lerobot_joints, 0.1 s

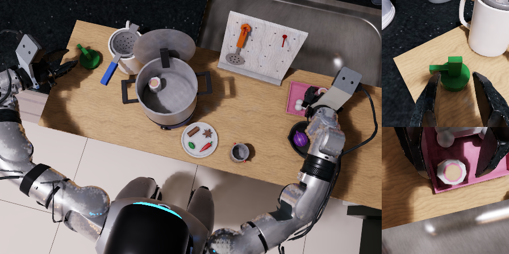R joints -71 -58 36 42 76 56 -14, 447 -293 42, 75 -11 -65, 16 99 2, 53. L joints -57 88 -88 47 -103 -12 -68, 337 349 89, 80 -49 -35, -52 -85 1, 36. Camera 66 -52 848, 24 7 -97, 29 -96 0
{"right_j1.pos": -71.2, "right_j2.pos": -58.3, "right_j3.pos": 35.9, "right_j4.pos": 42.4, "right_j5.pos": 76.2, "right_j6.pos": 55.8, "right_j7.pos": -13.5, "right_grip.pos": 68, "left_j1.pos": -56.6, "left_j2.pos": 87.9, "left_j3.pos": -87.7, "left_j4.pos": 47.4, "left_j5.pos": -103.3, "left_j6.pos": -11.8, "left_j7.pos": -67.8, "left_grip.pos": 46}

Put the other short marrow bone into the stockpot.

{"right_j1.pos": -72.1, "right_j2.pos": -57.3, "right_j3.pos": 37.6, "right_j4.pos": 45.5, "right_j5.pos": 73.6, "right_j6.pos": 54.3, "right_j7.pos": -10.6, "right_grip.pos": 64, "left_j1.pos": -56.6, "left_j2.pos": 87.9, "left_j3.pos": -87.7, "left_j4.pos": 47.5, "left_j5.pos": -103.3, "left_j6.pos": -11.8, "left_j7.pos": -67.8, "left_grip.pos": 47}
